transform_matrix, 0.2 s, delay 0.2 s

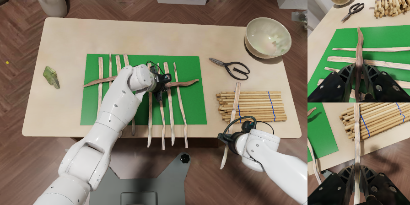R 327 -349 72, 30 -10 -95, -30 -95 1, 14. L 563 -95 36, 31 -52 -79, -94 -25 -21, 15. Camera 150 11 890, 36 -7 -93, 3 -100 8
right matrix: 0.905 -0.302 0.301 0.327 -0.284 -0.953 -0.102 -0.349 0.318 0.007 -0.948 0.072; gripper: 0.014
left matrix: 0.094 -0.945 0.314 0.563 -0.815 -0.254 -0.521 -0.095 0.572 -0.207 -0.794 0.036; gripper: 0.015

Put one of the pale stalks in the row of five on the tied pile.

right matrix: 0.706 -0.663 0.248 0.368 -0.626 -0.749 -0.217 -0.378 0.330 -0.002 -0.944 0.073; gripper: 0.000
left matrix: 0.093 -0.945 0.314 0.563 -0.816 -0.254 -0.520 -0.096 0.571 -0.208 -0.794 0.036; gripper: 0.000
